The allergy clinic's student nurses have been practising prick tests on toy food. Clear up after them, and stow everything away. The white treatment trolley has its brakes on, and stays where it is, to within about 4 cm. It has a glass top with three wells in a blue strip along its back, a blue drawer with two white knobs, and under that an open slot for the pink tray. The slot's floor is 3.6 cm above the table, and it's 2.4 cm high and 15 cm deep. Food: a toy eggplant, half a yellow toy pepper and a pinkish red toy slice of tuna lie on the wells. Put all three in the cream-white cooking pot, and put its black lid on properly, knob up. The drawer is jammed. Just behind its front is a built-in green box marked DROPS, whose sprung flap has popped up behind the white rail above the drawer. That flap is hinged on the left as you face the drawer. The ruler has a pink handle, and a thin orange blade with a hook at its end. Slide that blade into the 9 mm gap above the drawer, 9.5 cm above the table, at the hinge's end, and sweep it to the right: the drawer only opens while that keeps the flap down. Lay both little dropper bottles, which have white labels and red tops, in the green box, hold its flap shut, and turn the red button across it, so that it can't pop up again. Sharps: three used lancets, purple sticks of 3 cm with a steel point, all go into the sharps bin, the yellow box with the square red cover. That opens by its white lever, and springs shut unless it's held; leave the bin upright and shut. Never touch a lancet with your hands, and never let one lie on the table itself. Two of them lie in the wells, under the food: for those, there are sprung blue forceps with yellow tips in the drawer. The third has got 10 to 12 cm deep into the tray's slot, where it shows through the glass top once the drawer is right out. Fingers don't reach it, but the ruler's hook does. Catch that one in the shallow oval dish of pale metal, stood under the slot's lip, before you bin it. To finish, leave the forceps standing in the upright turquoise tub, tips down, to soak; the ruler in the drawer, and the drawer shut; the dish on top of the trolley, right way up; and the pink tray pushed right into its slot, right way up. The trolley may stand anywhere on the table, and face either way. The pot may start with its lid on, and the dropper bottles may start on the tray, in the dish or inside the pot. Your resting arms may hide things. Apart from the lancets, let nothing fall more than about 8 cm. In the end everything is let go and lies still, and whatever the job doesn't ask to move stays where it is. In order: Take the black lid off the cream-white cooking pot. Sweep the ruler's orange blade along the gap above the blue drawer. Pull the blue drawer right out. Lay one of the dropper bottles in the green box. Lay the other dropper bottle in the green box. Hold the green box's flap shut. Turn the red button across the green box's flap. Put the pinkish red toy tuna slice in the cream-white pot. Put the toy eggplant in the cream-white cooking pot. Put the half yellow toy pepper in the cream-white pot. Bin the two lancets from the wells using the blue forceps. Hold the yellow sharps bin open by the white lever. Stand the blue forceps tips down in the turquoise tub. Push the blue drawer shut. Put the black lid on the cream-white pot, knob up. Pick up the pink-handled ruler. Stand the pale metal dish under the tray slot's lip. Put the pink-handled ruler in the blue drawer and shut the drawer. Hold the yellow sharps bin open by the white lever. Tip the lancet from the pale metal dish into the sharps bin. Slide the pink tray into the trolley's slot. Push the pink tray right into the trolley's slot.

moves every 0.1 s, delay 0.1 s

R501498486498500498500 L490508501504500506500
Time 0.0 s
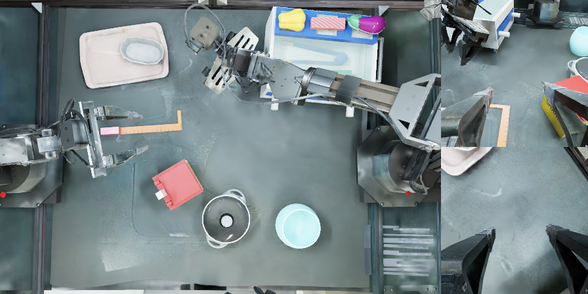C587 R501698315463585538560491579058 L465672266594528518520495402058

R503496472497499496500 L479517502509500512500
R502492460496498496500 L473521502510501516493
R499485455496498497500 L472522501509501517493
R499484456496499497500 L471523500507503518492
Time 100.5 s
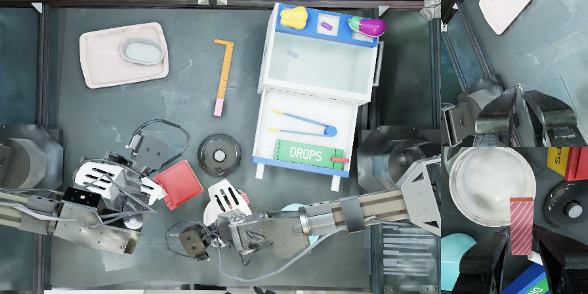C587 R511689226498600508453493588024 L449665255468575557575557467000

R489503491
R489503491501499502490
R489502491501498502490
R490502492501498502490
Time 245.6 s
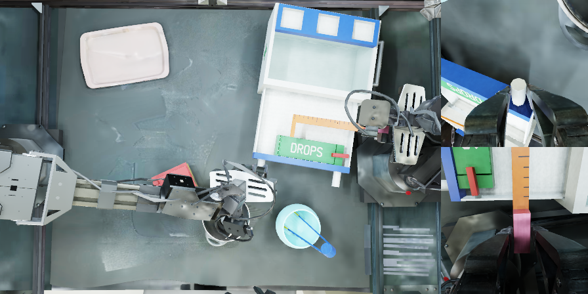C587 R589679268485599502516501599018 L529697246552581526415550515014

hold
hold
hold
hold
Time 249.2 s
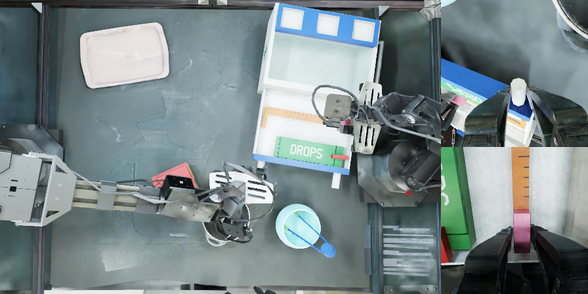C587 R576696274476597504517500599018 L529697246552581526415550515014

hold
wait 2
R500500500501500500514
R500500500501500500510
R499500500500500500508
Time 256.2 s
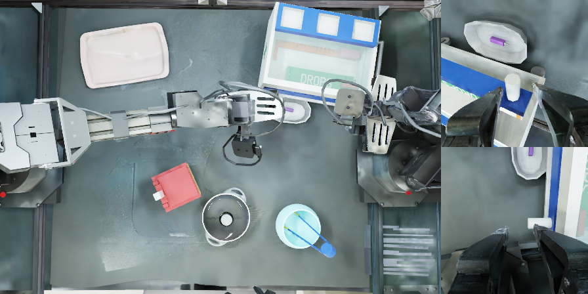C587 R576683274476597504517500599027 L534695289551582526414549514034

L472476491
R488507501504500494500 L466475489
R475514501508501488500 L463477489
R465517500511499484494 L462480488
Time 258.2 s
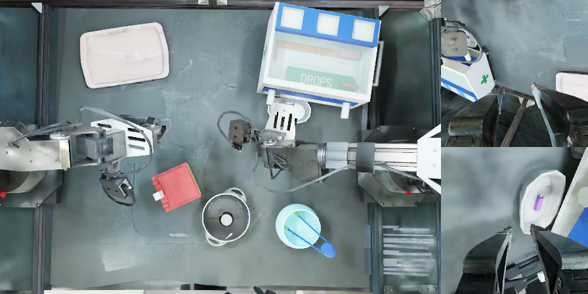C587 R547703274531589534510461592020 L474669268552582525415549519028

R501497501 L504509457500516516489
R501498502 L504508459500516516487
R501498501 L504508459500516516492
R501497501 L503508461500514515490
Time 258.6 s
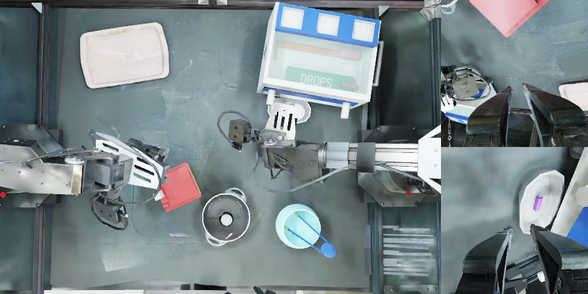C587 R547703274531589534510461592020 L475671252539591515413530539006

R501498501 L503507466500512513495
R502499501 L503506473501510511500
L502506483501506507500
R502501500 L502506486500505506500
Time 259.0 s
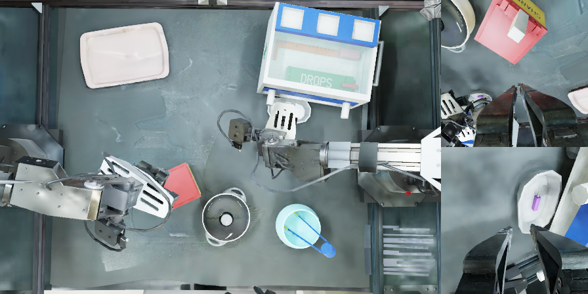C587 R547702274530589535511461591020 L475672242529595511416520550000

L502505487500505506500
L502505487500505506500
L501504488500504505500
L501505489500504505500
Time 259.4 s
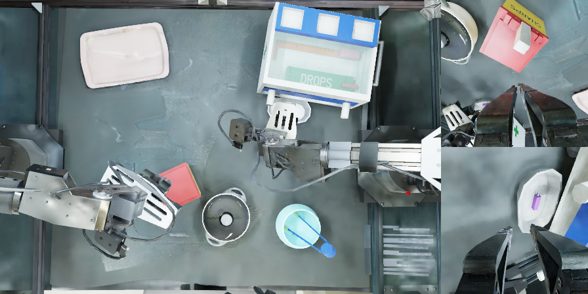C587 R547702274530589535510461591020 L476672238525596510418516555000

L501505490500504505500
L502505491501504505500
L501505490501503504500
L501504493500502503500
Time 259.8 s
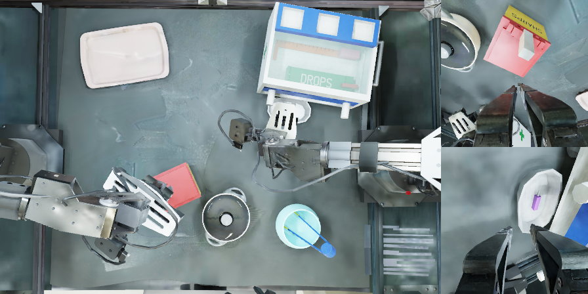C587 R547702274530589535510461591020 L476673236522597509420513558000

L500504496
L501504499
L501505499
L501504500
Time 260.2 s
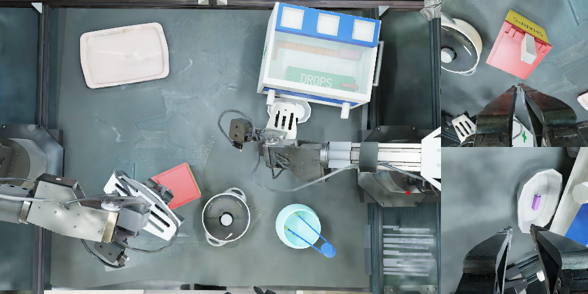C587 R547702274530589535510461591020 L476673235521597509420512559000

L501504500
L501503500
hold
hold
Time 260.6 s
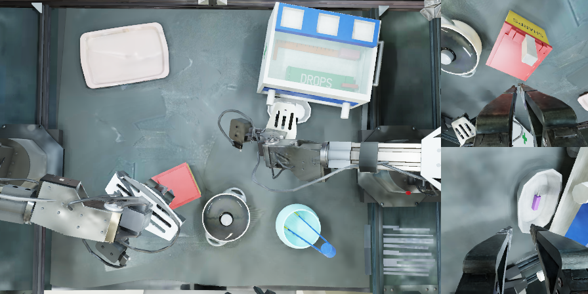C587 R547702274530589535510461591020 L476674234520598509420511559000

hold
hold
R502509503500499499500 L497512500
R504519506501498499500 L495523500500501501500
R506524508 L490526498
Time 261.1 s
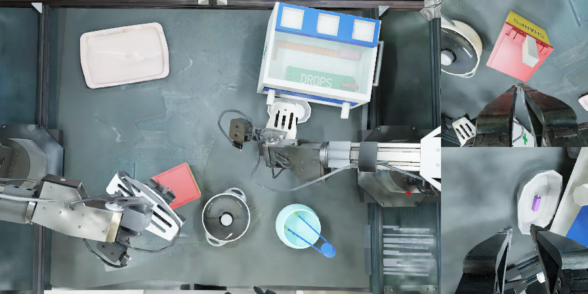C587 R547705275530589535509460591020 L476676234520598508421511560000

R507525508 L486523497501501500500
R505516506 L481515494501501498500
R504508503 L477505491502501495500
R502503500 L473505489502500495500
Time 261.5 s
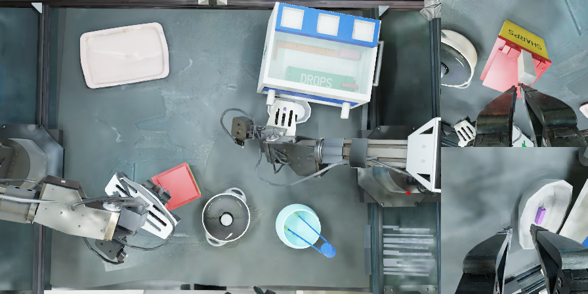C587 R549710277530588536509460591020 L472681233523597509421513560000

R502502499 L473506489503501495500
R501502499 L476510491503501495500
R501502499 L480512493502501496500
L483512495502501497500
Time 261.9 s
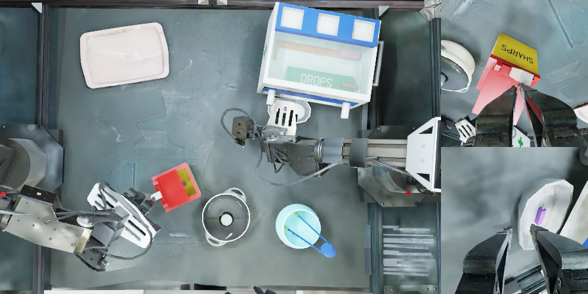C587 R549711277530588536509460591020 L465684229529595512422516561000

L487512497
L490511497
L491511498501500499500
L492511498
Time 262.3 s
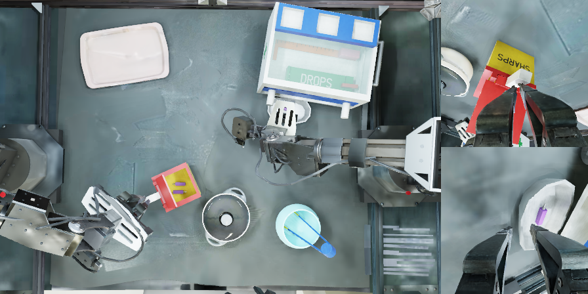C587 R549711277530588536509460591020 L462686228531594513423517561000

L492510498
L492510499
L493509499
L494507500
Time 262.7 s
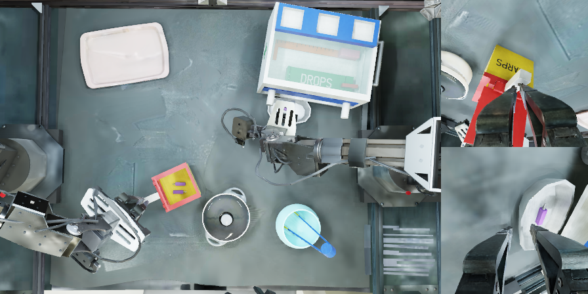C587 R549711277531588536509460591020 L461688227532594513423518561000

L495505500
L495505501
L495505501
L497504501
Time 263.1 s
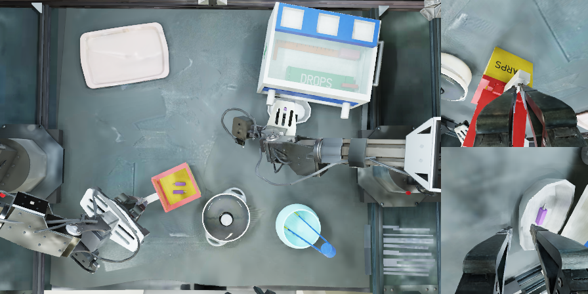C587 R549711277531588536509460591020 L460689227532594513423517561000

L498502501
hold
hold
hold
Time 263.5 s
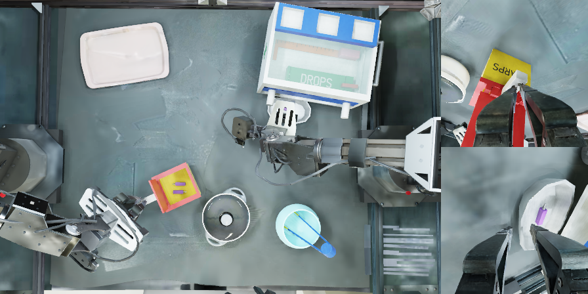C587 R549711277531588536509460591020 L460690227531594513423517561000

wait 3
R500500500500500500480
R500500500500500500480
R500500500500500500492
hold
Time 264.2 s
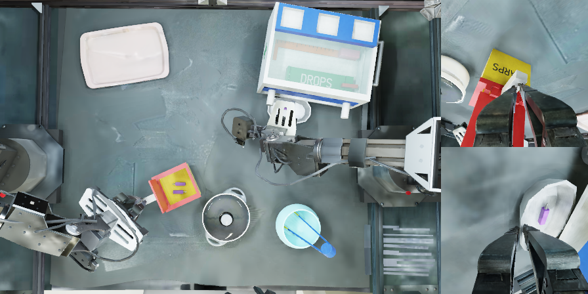C587 R549711277531588536509460591003 L460690227531594513423517561000

hold
hold
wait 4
R496492491
R493485481500500502498
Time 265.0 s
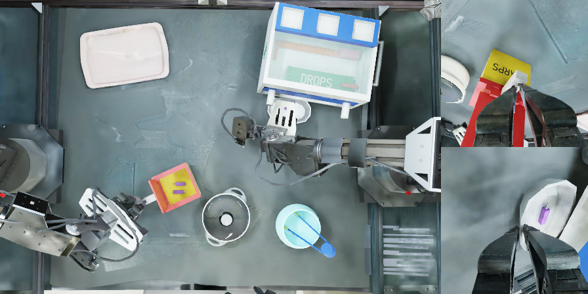C587 R549711277531588536509460591003 L460690227531594513423517561000

R490478474
R487471473500499504498
R487471478498491503498
R487471483496484504498
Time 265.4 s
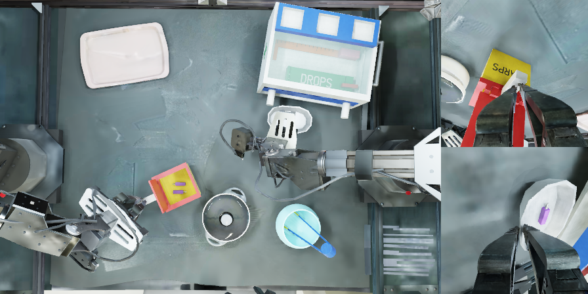C587 R548705269530588536507460591003 L460690227531594513423517561000

R484472487495480505498
R481471488495479506498
R481471488495479506498
R480471488495479506498
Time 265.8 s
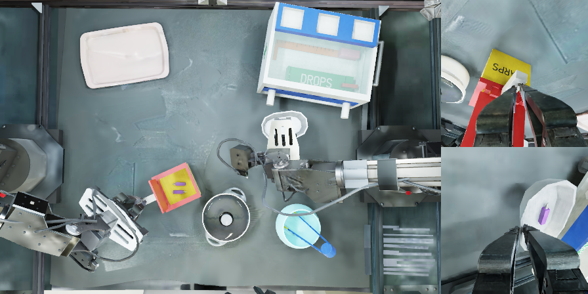C587 R544696265518591537483466592003 L460690227531594513423517561000

R479471488495479506498
R479472487495479506498
R478473486495478506498
R477474485495478506498
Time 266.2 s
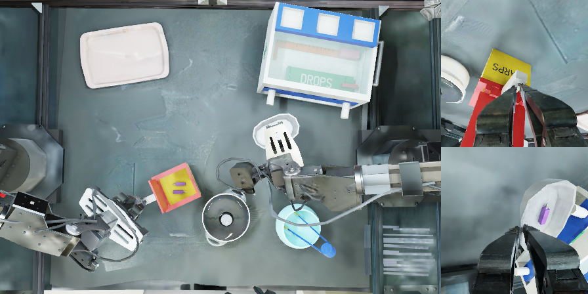C587 R539689262507593535462470588003 L460690227531594513423517561000

R475476483495479506498
R474478482495479506498
R473480481495479506498
R472481481494478506498
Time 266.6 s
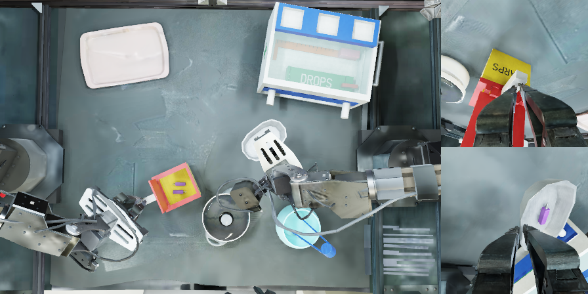C587 R532683257495595530441473576003 L460690227531594513423517561000

R472486480494478505498
R471490480494479505498
R471492479494479505498
R470494479494479505498
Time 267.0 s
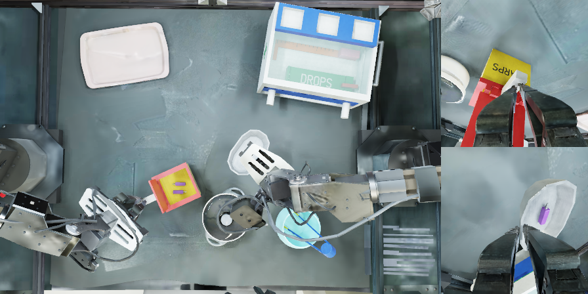C587 R523680251484597520422475557003 L460690227531594513423517561000

R470494478494479505498
R470495478494479505498
R471495479494479505498
R471495479494479506498
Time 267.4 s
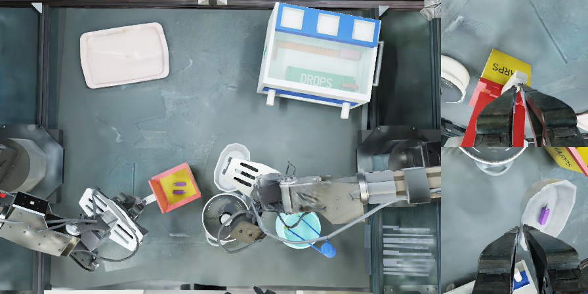C587 R516680245478597510411475538003 L460690227531594513423517561000

R470494480494480506498
R470494480493480505498
R471493482493481505498
R471493482493481505498
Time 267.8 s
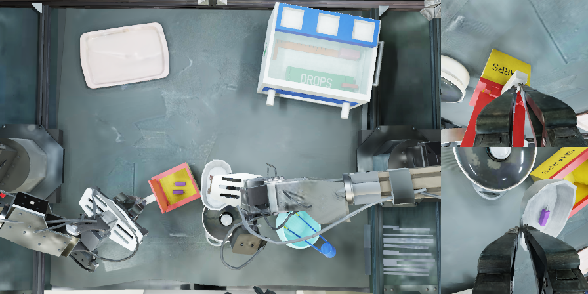C587 R507681237473596496404473510003 L460690227531594513423517561000

R471493482493481505498
R471492482493481505498
R479492488495488504498
R481492490496491504498
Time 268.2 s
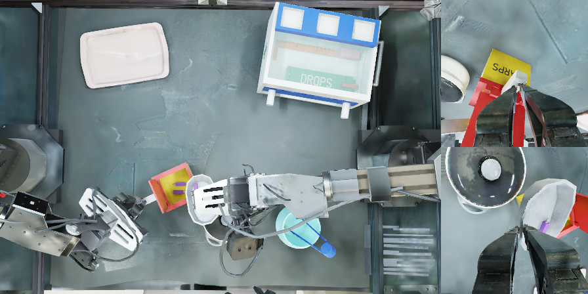C587 R500681231472595484405471490003 L460690227531594513423517561000

R482493489496490504498
R483493489495490503498
R485492492496492503498
R487494495497495503498
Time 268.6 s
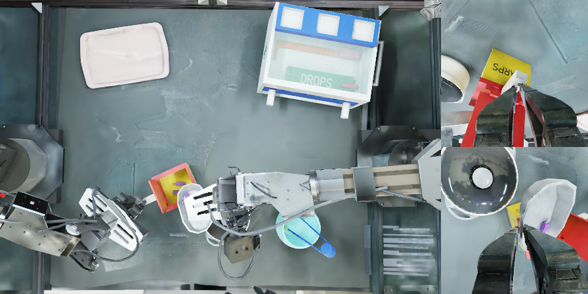C587 R496681228474594478407469480003 L460690227531594513423517561000

R490497496497497503498
R491498496497498503498
R490498497498499503498
R490498497498499502498
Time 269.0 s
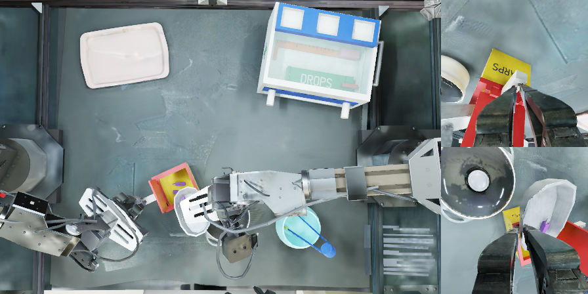C587 R494683227474593475408468475003 L460690227531594513423517561000

R492497497
R493493498498500503498
R494491499498500503498
R494491498498500503498
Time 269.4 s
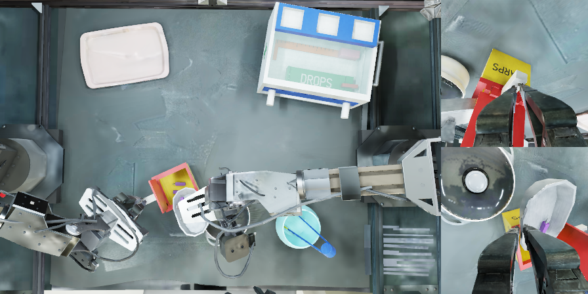C587 R494685227475593475409469475003 L460690227531594513423517561000

R494491499498501503498
R495491499498501502498
R495492500
R497494500
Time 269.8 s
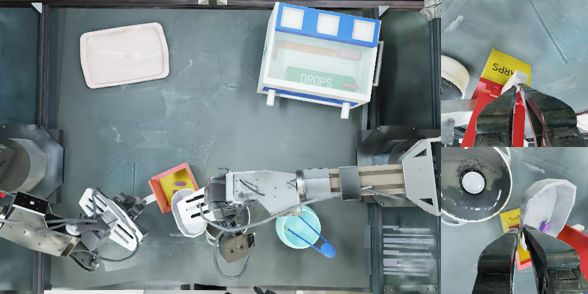C587 R493683226474593474409467475003 L460690227531594513423517561000

R498496500
R499497500
hold
hold
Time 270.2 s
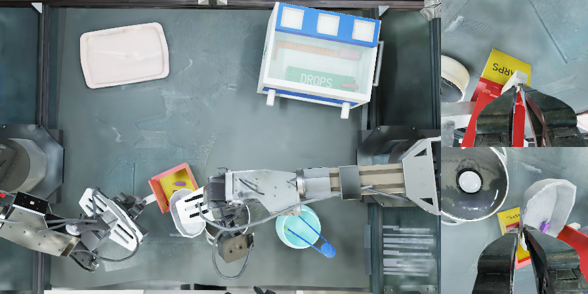C587 R492683226473593474409467476003 L460690227531594513423517561000

hold
R499497503493500497498
R496495505486501494498
R496498510482502490498
R496501511480503489498
R497501508479502489498
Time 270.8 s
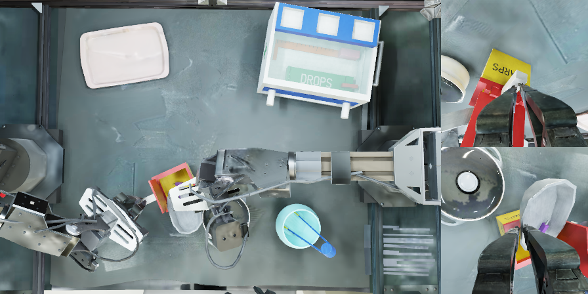C587 R491680229480588457406470483003 L460690227531594513423517561000

R497501505479501489498
R498500503479500489498
R498500503479500489498
R498501503479499489498
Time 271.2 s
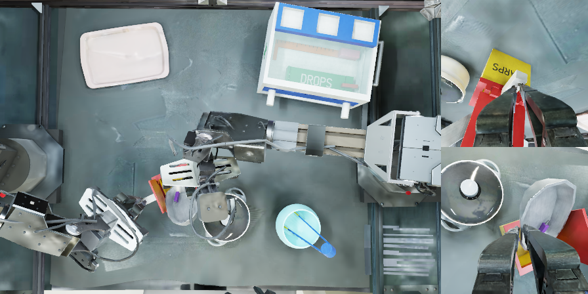C587 R489679232489576436403478490003 L460690227531594513423517561000

R498500504478500489498
R498501505478500489498
R498500505478500490498
R498501505478500489498
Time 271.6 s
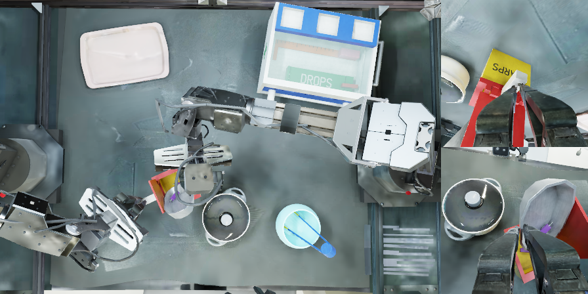C587 R488679234497559419401487494003 L460690227531594513423517561000

R497500506478500489498
R497501507478500489498
R497501507478500489498
R499501504486500492498
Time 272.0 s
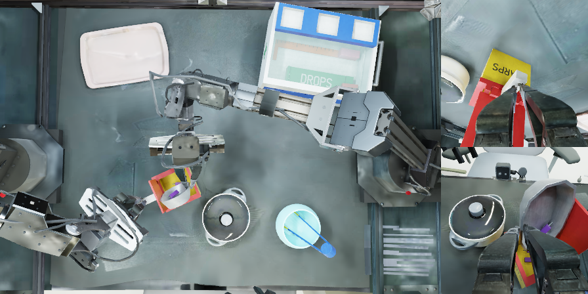C587 R487679237502539408400496496003 L460690227531594513423517561000

R499500503487500493498
R498498502486500493498
R499500503486499493498
R499499507485500493498
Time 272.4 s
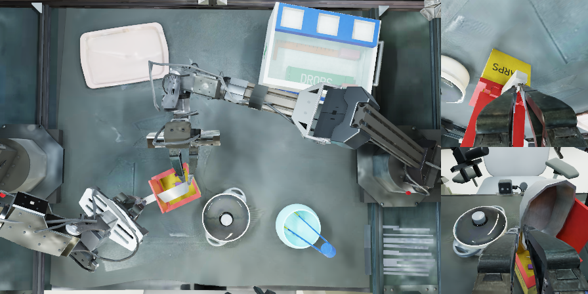C587 R486679239505522403400504496003 L460690227531594513423517561000

R498499507484500492498
R499500506486500493498
R500500503491500496498
R500499501496500498498
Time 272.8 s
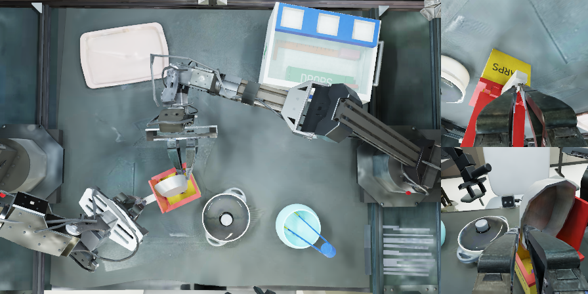C587 R485679241505507400401510496003 L460690227531594513423517561000

hold
hold
R501501498
R501501498
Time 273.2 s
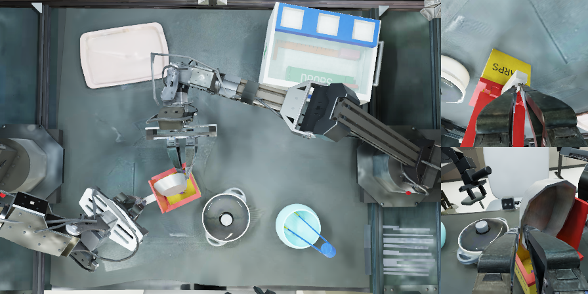C587 R485678241505506400401510496003 L460690227531594513423517561000

R501500498
hold
hold
hold
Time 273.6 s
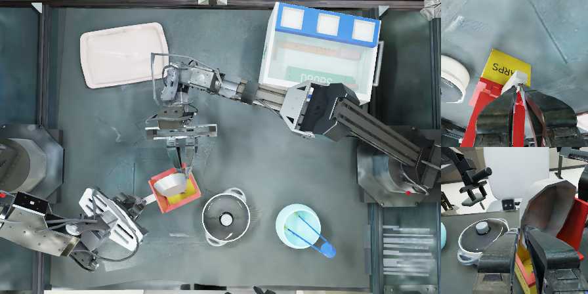C587 R485678241505506400401511496003 L460690227531594513423517561000

hold
R503486501
R505472502501500499498
R510467508507505497498
R514468513512510495498
R516473519516513493498
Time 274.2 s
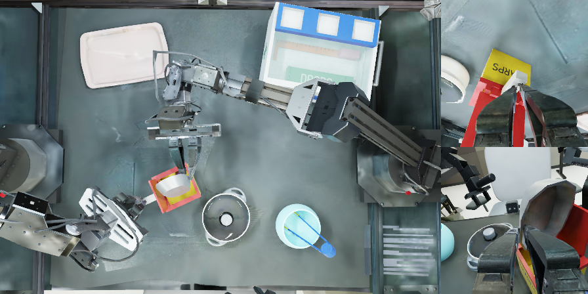C587 R487673241503509400401516498003 L460690227531594513423517561000

R518480522516514491498
R519483521517514491498
R519484520517514491498
R520485519517514491498 L506491502
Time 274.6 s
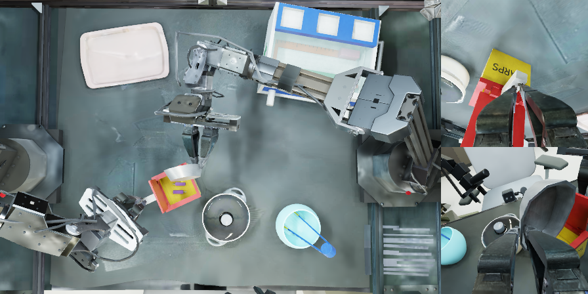C587 R494667248488530405406529521003 L460690227531594513423517561000

R521487520516513490498 L511483504499500502500
R521490521516513490498 L519481507498500504500
R521492522517513491498 L523483509497499506500
R522494521517513491498 L526490510497498507500
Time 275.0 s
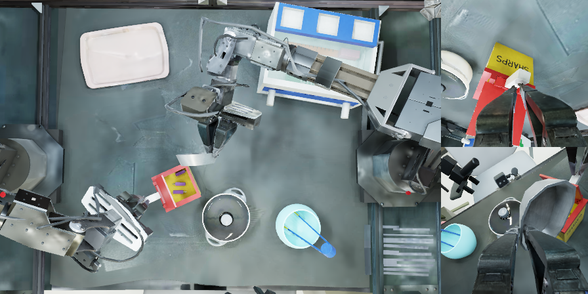C587 R501664255479549415416536541003 L464685229527596512423514562000

R522494522517513491498 L527493510497498507500
R522496523517513490498 L528494511497499505500
R522497523517513490498 L528493511497499504500
R522498523517513491498 L522480509
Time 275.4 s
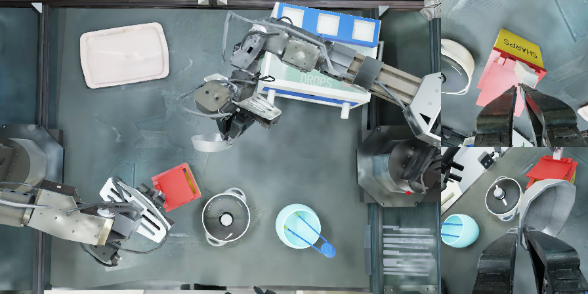C587 R508662261475567430429537560003 L473683233520598509422510561000

R522499524516513491498 L516468506499499499500
R522500524516513490498 L505479511499493495514
R523501525517513490498 L496494519499486492506
R522501524517513490498 L492503525499482490500
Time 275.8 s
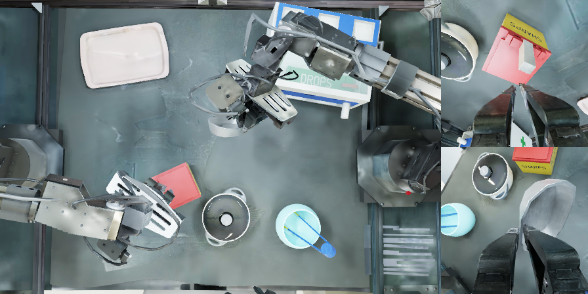C587 R516662268475582448445533577003 L475677236521597510417513554008

R522501524517513490498 L490506527499481489500
R522502523517513490498 L490507527498482489506
R522502523517512490498 L489507527497482489506
R522503522517511489498 L489508527497482489506
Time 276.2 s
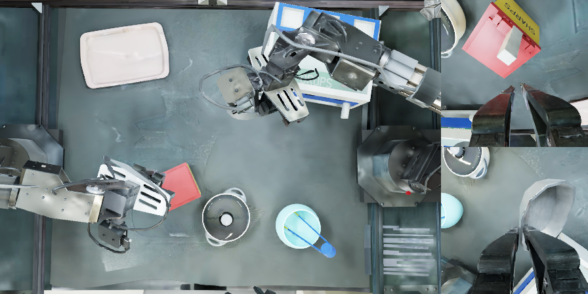C587 R524663276480593468464524590003 L471680245531594514409525534008

R521504522517511489498 L489508527497481489500
R521504522517511489498 L490508526496482489505
R521504522517511489498 L489508526496482489500
R521505523517511489498 L489508527495482489500
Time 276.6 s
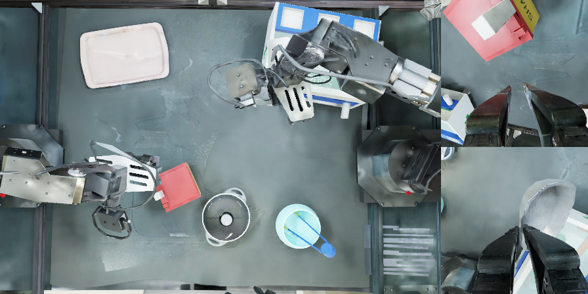C587 R531664282489598485480512597003 L467683252538591517408536513012

R522506523517511489498 L490509525495483489500
R522506523517511489498 L490509525495482489505
R521508522517511489498 L489509525494482489505
R521511522517511488498 L490509525494483490506
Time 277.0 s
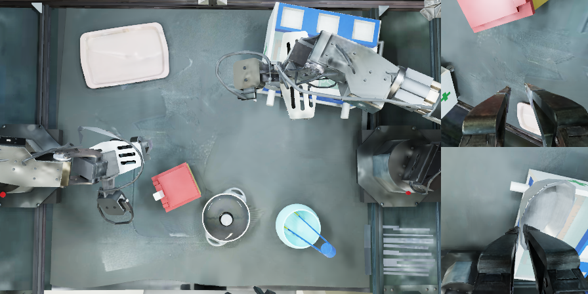C587 R540666290504600506499494600003 L462686262546586521414549487017

R520514522517511487498 L489509525494482490500
R520515523517511486498 L489509524493482490500
R520515522516511486498 L490509523493483490500
R519517522516510487498 L490509524493483490505
